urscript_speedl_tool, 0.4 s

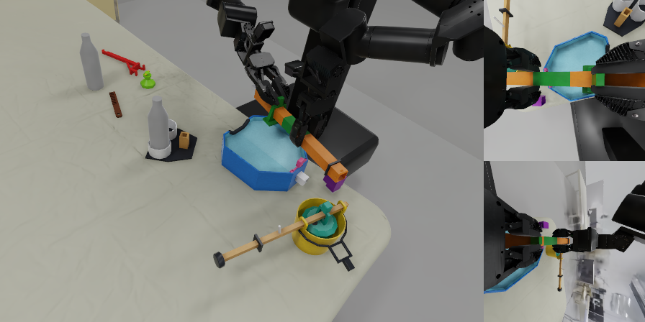R 198 637 878, 49 33 -81, -85 -1 -52, 20. L 273 681 754, 5 100 -7, 85 0 52, 33. Camera 865, 9 72 69, 99 -13 0

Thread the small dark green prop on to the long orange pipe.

speedl(in_tool([0.035, 0.001, 0.097, 0.00, 0.00, 0.00]), a=5) # right
rq_move(255) # right
speedl(in_tool([0.000, 0.000, 0.000, 0.00, 0.00, 0.00]), a=5) # left
rq_move(255) # left
